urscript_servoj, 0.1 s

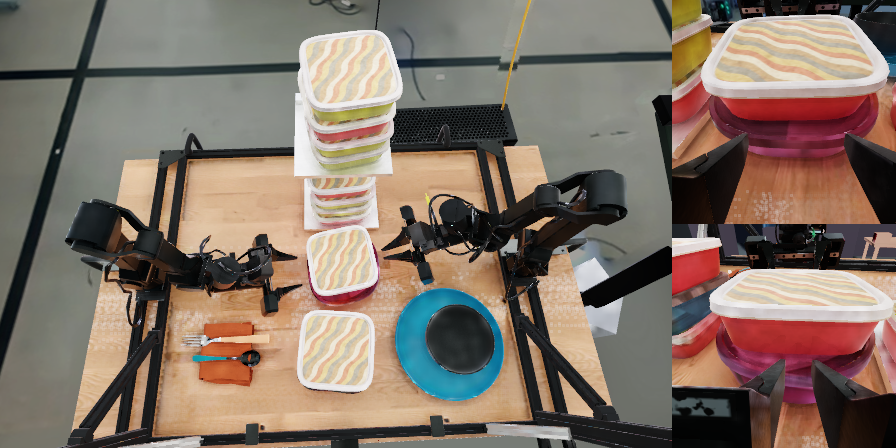R joints -16 91 11 57 -24 -9, 29 -121 88, -15 92 -36, 99 15 -2, 17. L joints -9 101 13 66 -18 -6, -6 104 75, 16 -92 -36, -99 -17 -2, 65. Camera -256 16 968, 38 -2 -92, -4 -100 0
servoj([-0.2855, 1.5931, 0.2003, 0.9899, -0.4214, -0.1535]) # right
rq_move(200) # right
servoj([-0.1656, 1.7711, 0.2312, 1.1540, -0.3201, -0.1116]) # left
rq_move(47) # left

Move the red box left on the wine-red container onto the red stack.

servoj([-0.2495, 1.6169, 0.2439, 0.9675, -0.3770, -0.1374]) # right
rq_move(202) # right
servoj([-0.1310, 1.7860, 0.2867, 1.1058, -0.2763, -0.0952]) # left
rq_move(46) # left
